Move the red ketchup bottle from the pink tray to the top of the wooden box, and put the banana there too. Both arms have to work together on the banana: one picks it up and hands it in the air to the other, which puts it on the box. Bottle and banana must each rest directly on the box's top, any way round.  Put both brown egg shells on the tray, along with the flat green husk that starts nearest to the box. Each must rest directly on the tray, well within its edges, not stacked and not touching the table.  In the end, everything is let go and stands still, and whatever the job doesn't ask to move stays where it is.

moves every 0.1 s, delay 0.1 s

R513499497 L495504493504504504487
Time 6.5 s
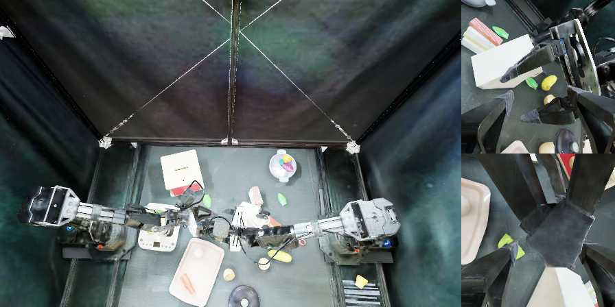C565 R499755299441572538518466592063 L499740297593533514534432435062

R525498494 L491508487508509507486
R541493482498501500500 L484512476514516511492
R550490468496501499500 L479515469518521514500
R550492453492503495500 L476516464519525515500
R546495445489504493500 L476517464518526515500
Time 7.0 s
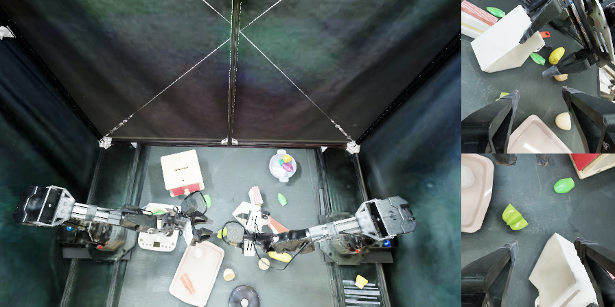C565 R514755293444574537519468593063 L493746289588546503529451418049

R549498445487505491500 L476517466519527515500
R553499449486505490500 L476518466519528514500
R559503460486506490500 L477516466518529513500
R564509469486506490500 L479513466516530512500
R564521482486506490500 L482510467514529511500
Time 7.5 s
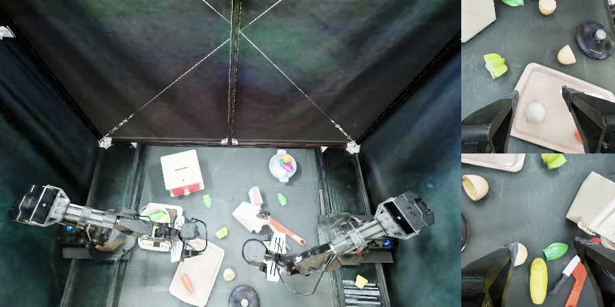C565 R537755272458587525523483596063 L481757274571569485496483402049

R562530491486505490500 L483510468513529511500
R554533497488505491500 L483511467513530511500
R547531498489505492500 L484511469513531511500
R534524498492503493500 L484510469512531510500
R525518499494502495500 L484510469511531511500
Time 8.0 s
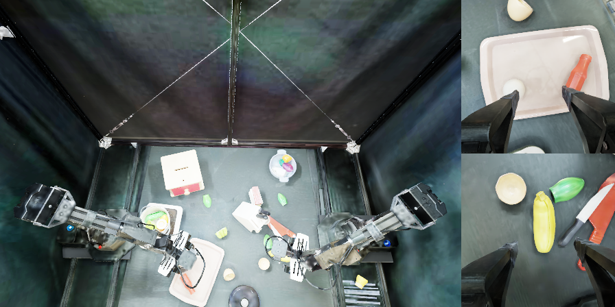C565 R561766269472595511528497596063 L471765262545585475452499412049

R514510500497501497500 L486508472509529509500
R506504500 L489506475508526508500
R502502500 L493503481505519506500
R502502500 L497500485503513504500
R502502500 L500497490501507501500
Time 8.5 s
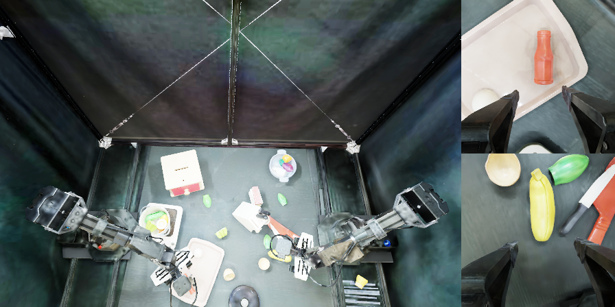C565 R565769269474596508530500596063 L463770253521594474422501438049

R502502500 L503495493
L504494495
L506493495
L505494496
L505493495
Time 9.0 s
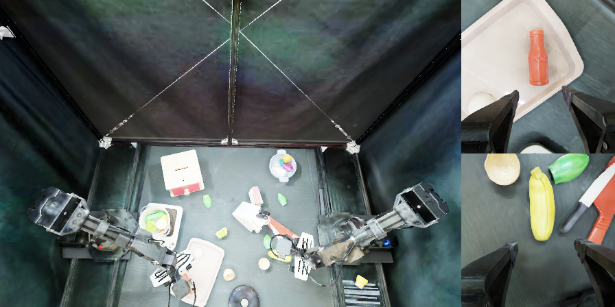C565 R566769269475596508530500596063 L463771252519595475419500441049

L504495496
L502497497
L501498498
hold
hold
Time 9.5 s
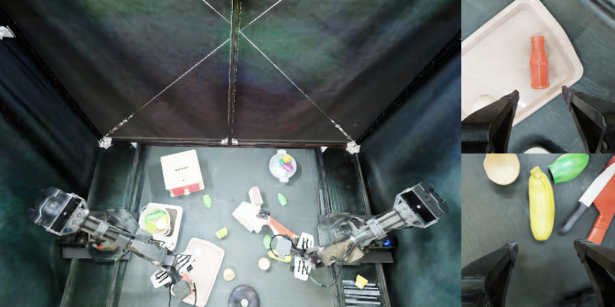C565 R566770269475596508530500596063 L464770251520595474419501441049

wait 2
R495511500500502500486 L504511496
R491520499500503500486 L507523492
R489527500500503501491 L508533490
R491529502 L506536490
R492523502 L504531493
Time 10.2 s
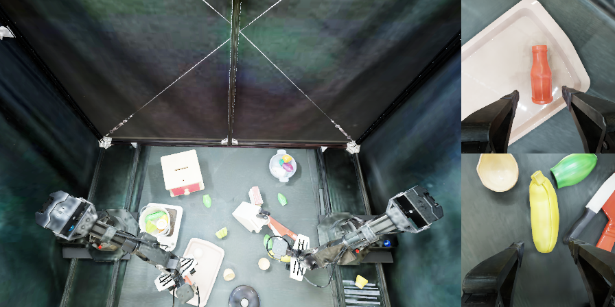C565 R563777269475597509532500595050 L467777248520594473419501441049

R495518502 L502525495
R497510501 L500515498
R499504501 L497508500
L497504502
L498503502
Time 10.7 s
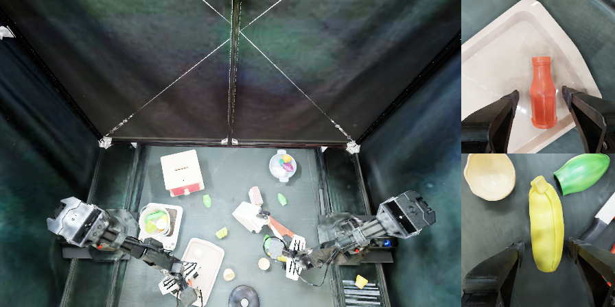C565 R562783269475596509532500595049 L468784245521594473419501441049

L497503501
L497503502
R499499500500500500460 L498503502500499500460
R500499500500500500460 L498502501500500500460
R499499499500500500464 L496503502500500501464
R499499500500500500468 L497502501500500501476
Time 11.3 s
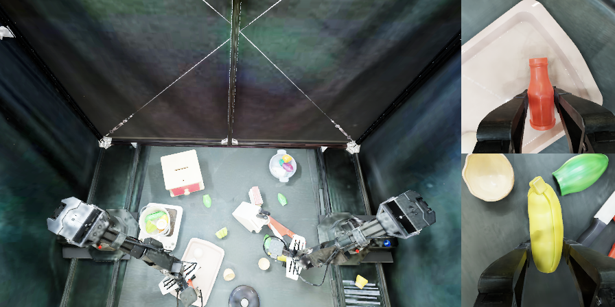C565 R562783270475596509532500595032 L468784245521594473419501441024

R499499499500500500469 L497502502500499501476
R500500500500500500469 L497502502500499501476
R501489499 L495492503
R502479498 L495481505
R500472498 L497474505
R499472496 L499472504
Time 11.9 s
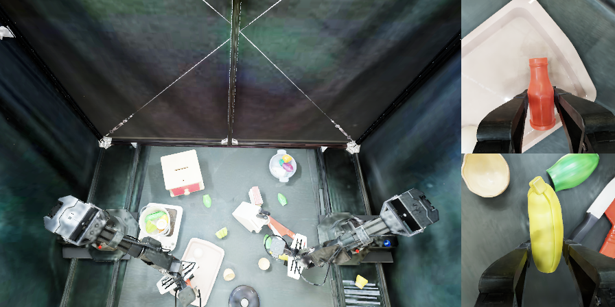C565 R563779270476597510533499594031 L466781246519595474419500442024

R498482496 L502480503
R496490495 L506487501
R497495495 L508491500
R496495496 L508492500
R496496496 L508492500
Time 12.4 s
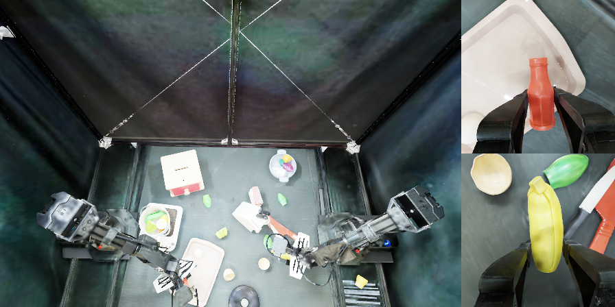C565 R564774270477597510534499594031 L464777247518595474418499442024

R495496496 L508492500
R497497497 L506495500
R498498498 L504497500
R499499499 L502498500
hold
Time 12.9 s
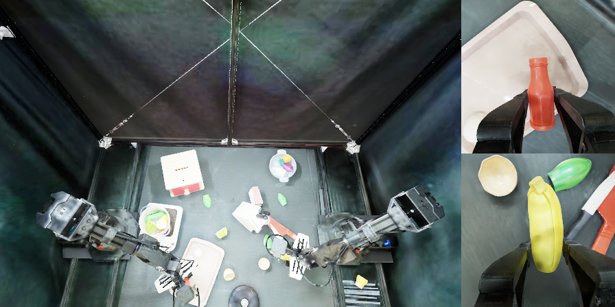C565 R563774270475596509533499595031 L466776247520594473419500441024

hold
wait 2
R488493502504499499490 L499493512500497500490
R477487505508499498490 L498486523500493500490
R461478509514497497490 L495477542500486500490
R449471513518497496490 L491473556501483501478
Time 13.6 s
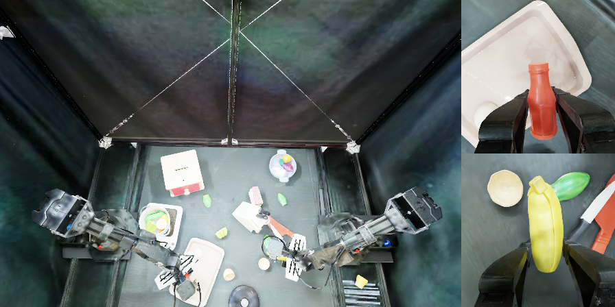C565 R557770270476596514530494595031 L467771252523594474423501436013

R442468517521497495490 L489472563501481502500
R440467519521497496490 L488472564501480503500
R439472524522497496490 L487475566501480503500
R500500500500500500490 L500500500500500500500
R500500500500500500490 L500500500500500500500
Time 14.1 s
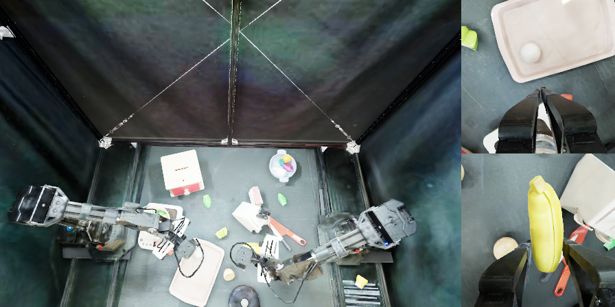C565 R534759275479590538522466591031 L465757278530594482445502417000

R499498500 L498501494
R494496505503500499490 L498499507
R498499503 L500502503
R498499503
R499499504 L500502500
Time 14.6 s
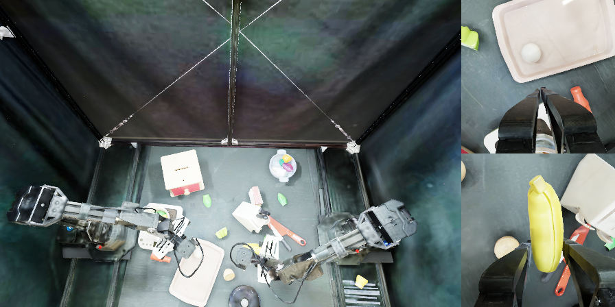C565 R534758274479590538522467592031 L465757277530594482444502417000

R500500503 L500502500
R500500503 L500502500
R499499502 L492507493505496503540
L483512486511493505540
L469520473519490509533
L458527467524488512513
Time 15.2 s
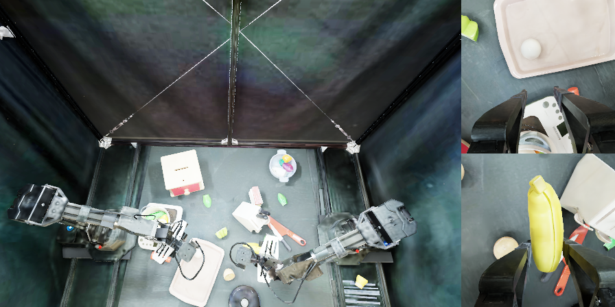C565 R534758275480590538522466592031 L462758274528596491453506412035

L457528470526489512500
L461526476525490511500
L473517485519493507500
L482511489514495505500
L491506496508497503500
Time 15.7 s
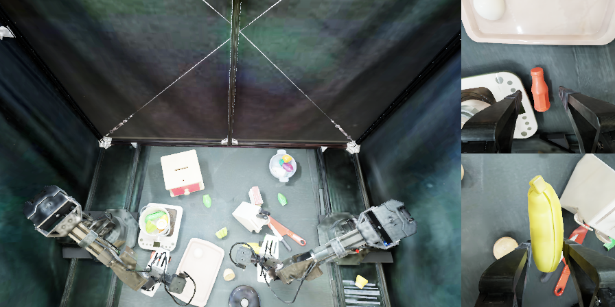C565 R534758275480590538522466592031 L447768261511596525468527409043

L495502499504499501500
L498500502
hold
hold
L499510506498499499500
L498519510495498498500
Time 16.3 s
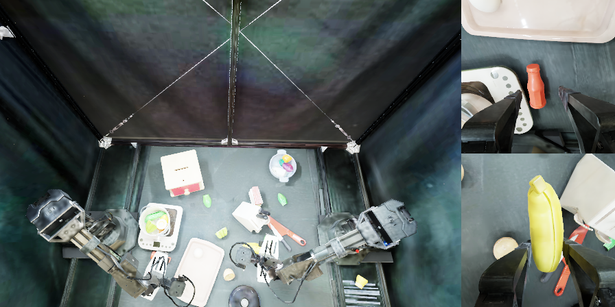C565 R534758275480590538522466592031 L446770260509595529469530410043

L497524513494496498500
L497523515494495499500
L497519512496497500500
L497517510
L496516508
